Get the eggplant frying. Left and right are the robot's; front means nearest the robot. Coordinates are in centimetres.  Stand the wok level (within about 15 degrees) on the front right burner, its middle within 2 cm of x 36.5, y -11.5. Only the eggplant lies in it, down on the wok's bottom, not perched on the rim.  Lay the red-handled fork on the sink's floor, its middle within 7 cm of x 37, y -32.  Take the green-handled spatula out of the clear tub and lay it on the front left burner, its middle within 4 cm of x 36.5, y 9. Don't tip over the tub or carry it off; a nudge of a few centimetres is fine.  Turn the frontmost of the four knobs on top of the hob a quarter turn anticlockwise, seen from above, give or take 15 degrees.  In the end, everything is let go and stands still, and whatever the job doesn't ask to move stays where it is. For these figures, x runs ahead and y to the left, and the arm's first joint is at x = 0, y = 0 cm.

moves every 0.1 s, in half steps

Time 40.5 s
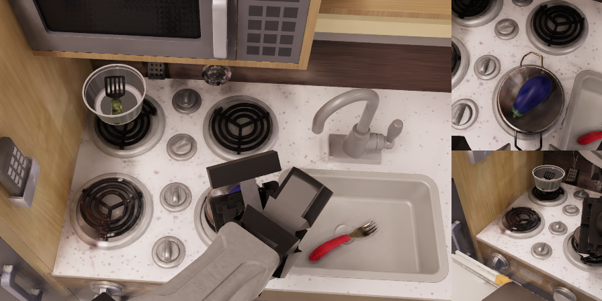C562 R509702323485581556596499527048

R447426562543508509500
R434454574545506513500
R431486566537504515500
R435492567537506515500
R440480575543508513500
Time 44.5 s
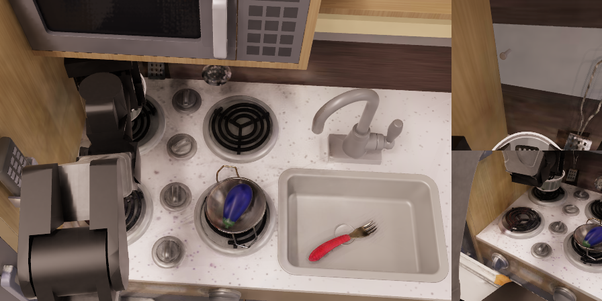C562 R452697395484521596599500516048

R493512496
R496510498
R500506500
hold
hold
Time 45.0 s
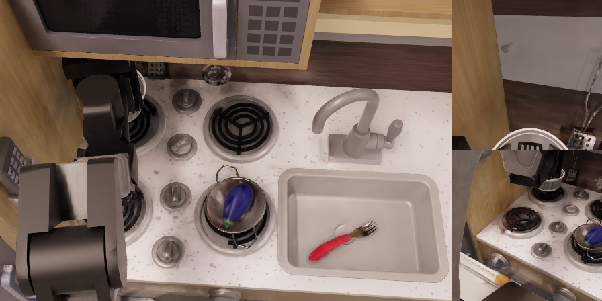C562 R451699395485523596599501515048

hold
hold
R502516505489500499500
R503536511477500497500
R504548505471500496500
R506558489467500494500
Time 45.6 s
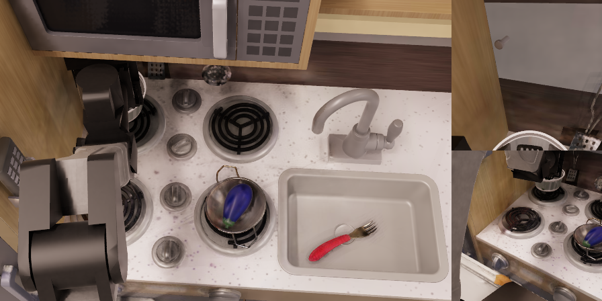C562 R450702397485530594599501515048

R508560472467500494500
R510560464469500495500
R512560452467500494500
R513558441464500495500
R516562431461500493500
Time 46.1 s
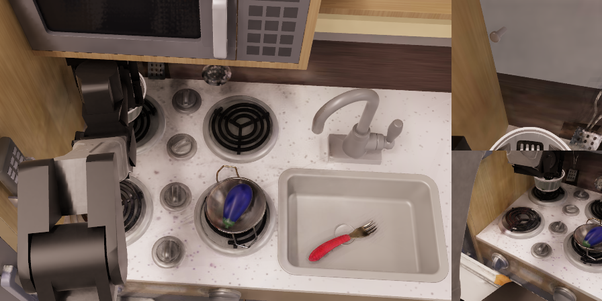C562 R451703396485536592599501515048

R516562427461500493500
R513560432464498495500
R512558434466498496500
R511556436467498494500
R510556433466498496500
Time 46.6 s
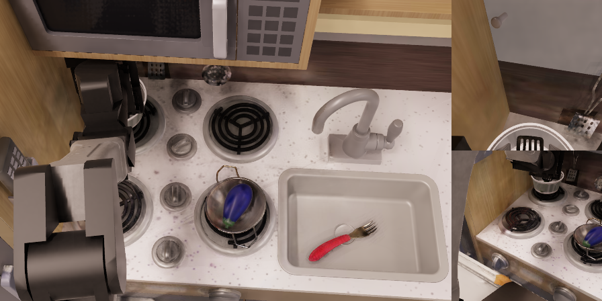C562 R451704392486543589599501515048

R511556436469498495500
R511552436469498495500
R510548438471498496500
R511548440472498497500
R510546447475498496500
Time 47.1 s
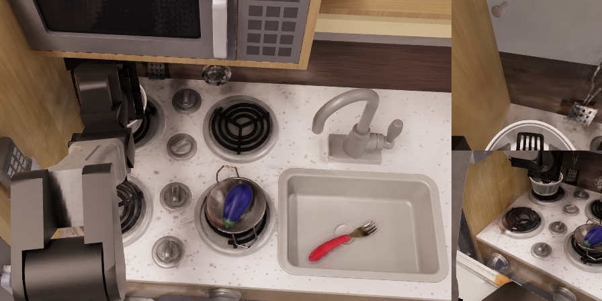C562 R452705388486548587599501515048

R510546451477498497500
R510546455477498497500
R510544455477498497500
R510544455477498497500
R509544457480498496500
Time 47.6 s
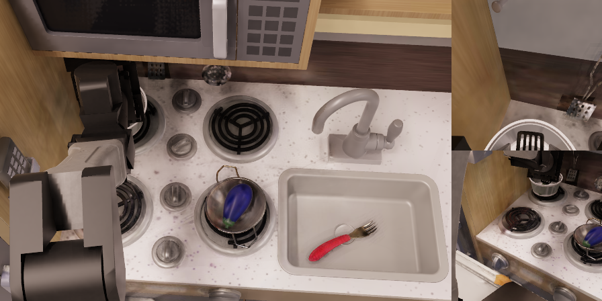C562 R452705387486549586599501515048

R510542464481500497500
R507542470483500498500
R506542472483500498500
R506540472484500496500
R503516490494500499488
R499492506504500500488
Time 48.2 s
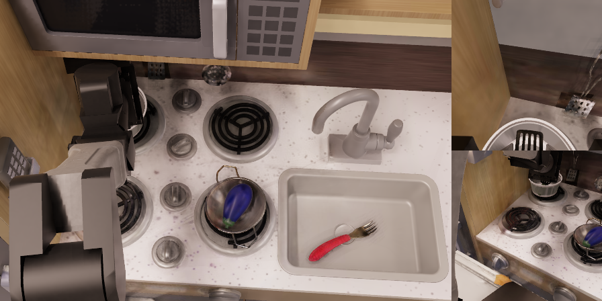C562 R453705386487550585599500515037

R496490507505500503479
R495488509505500503486
R495488509505500503488
R495488509506500501490
R495488509506500501490
R495488509505500503490
R494462524520500504490
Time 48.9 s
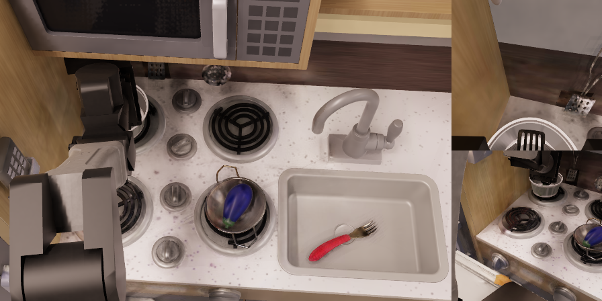C562 R453705386486551585599501515030

R493436539533500506490
R492420536548500507490
R494406533561500509490
R494410524561500509490
R495412518556500509490
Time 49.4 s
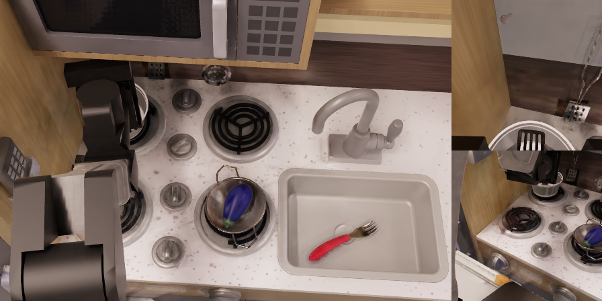C562 R452703386486535593599501515030

R495420518545500508490
R495430518536500505490
R495440518528498503490
R496448516523498503490
R497452514520500504490
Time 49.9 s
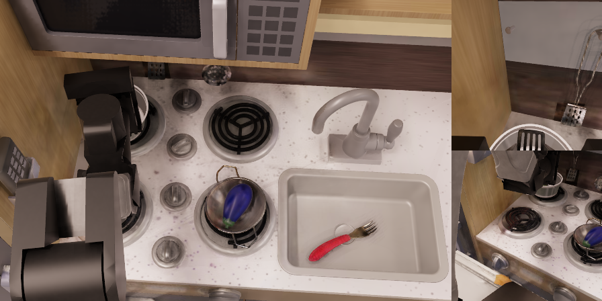C562 R452701385485527595599501515030

R496452516519500503490
R497450519519500503490
R497450519519500503490
R497450519519498503490
R497450519519498503490
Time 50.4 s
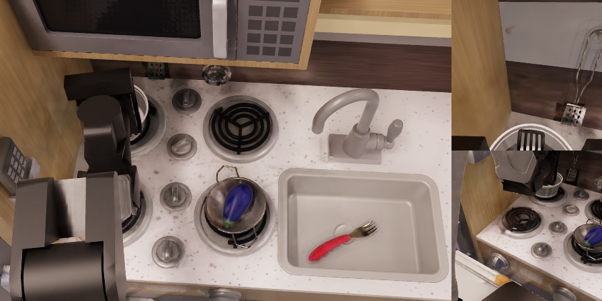C562 R452701385485527595599501515030

R498454517519500503490
R497460514515500501490
R499468511511500501490
R499478506506500501490
R499484506
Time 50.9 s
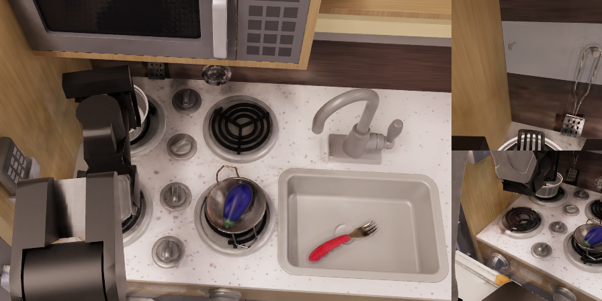C562 R452697387485520597599501515030

R500486504
R500488504
R498488504
R499492502
R500496500
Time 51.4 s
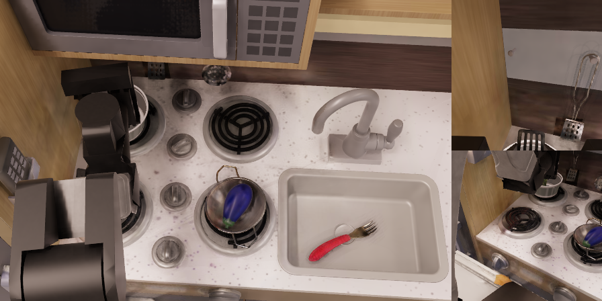C562 R452695387485519597599501515030

hold
R501504498
R500504500
R501506498
R500504500
R500504500
R500504500
R501504498
R501506498
R501506498
R510492494503512499490
R520480488509524500490
R517460477503528499490
R511444467496530498490
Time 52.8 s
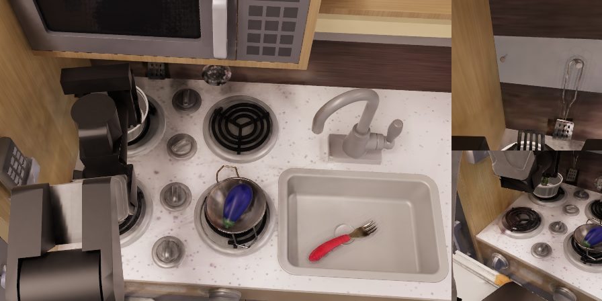C562 R454693387491517598600501509030

R500456444483520498490
R501486421468514497490
R506526420462510496490
R507566409448506495490
R500588401442502494490
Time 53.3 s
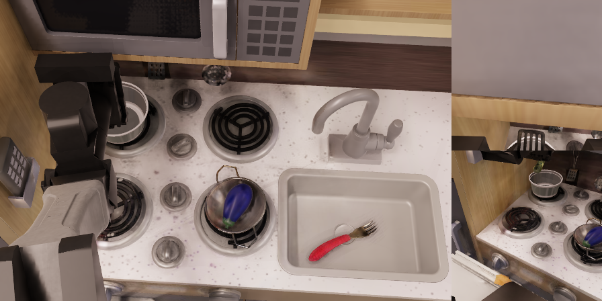C562 R453679378498523597600501502030

R500586410448502495490
R499580407450500496490
R499580404450500496490
R501572417457500495490
R498574410455498495490
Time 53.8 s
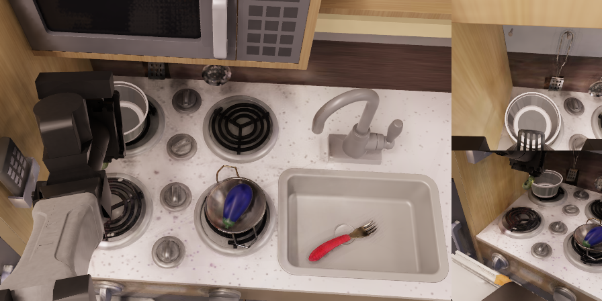C562 R453688362498549587600501502030

R496576405453498495490
R497566419461498497490
R496572426462498498490
R496574435465498497490
R494570443470498498490
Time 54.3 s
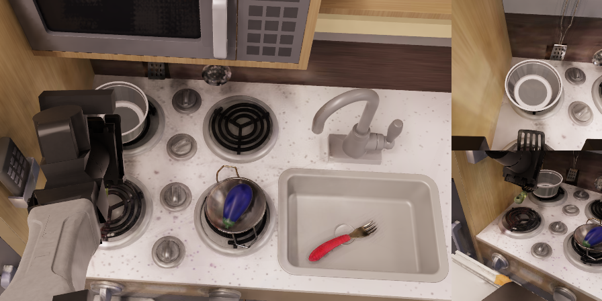C562 R453695353499563577600500502030

R493570453474498498490
R495570463476498499490
R496572469479498498490
R498572470479498498490
R497566471481498497490
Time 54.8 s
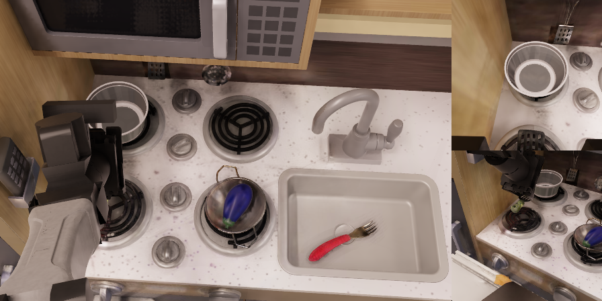C562 R453701349498570571600500502030

R498560474483498498490
R497558476483498498490
R499560477484498496490
R499558477484498496490
R499552477486498497490
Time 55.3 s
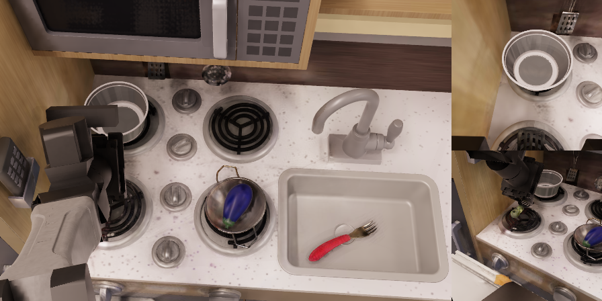C562 R453705348499573568600500502030

R498544478488498498490
R499540481490498497490
R499538481490498497490
R499538481490498497490
R499538481490498497490
R498534483492498498490
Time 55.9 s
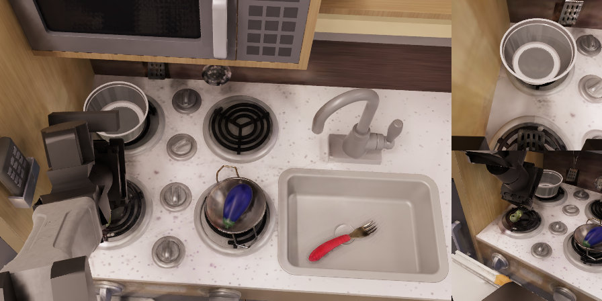C562 R453709346499576565600499503030

R498518490
hold
hold
hold
R499500502500500500514
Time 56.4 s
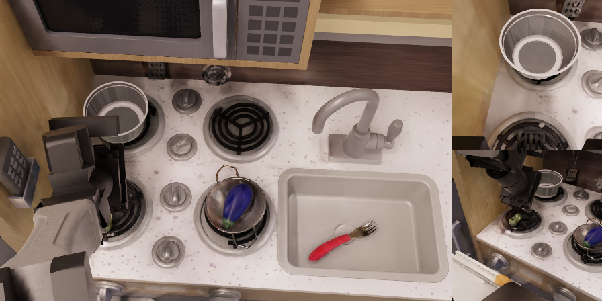C562 R453710345499576565600499503031

R499500502500500500514
R499500502500500500511
hold
hold
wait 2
R502494479483500498500
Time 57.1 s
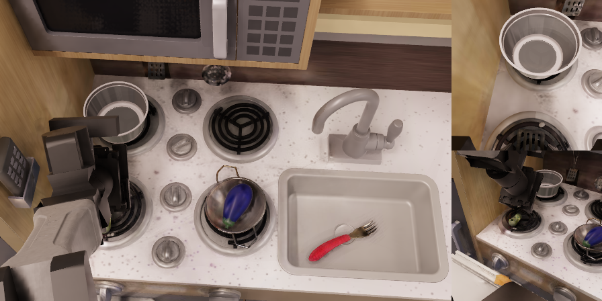C562 R453711345499577564600499503043

R508490455468500497500
R512472439453498495500
R516456431446498496500
R528452429445498498500
R541460427445498498500
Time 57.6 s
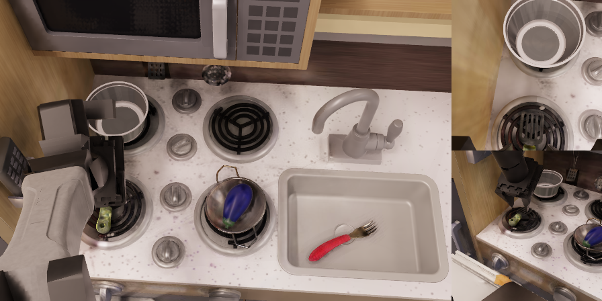C562 R452705341499588548600499505043

R566486417441498496492
R578504412439496495492
R580514413441494496493
R572510420450494496500
R557502435460494499500
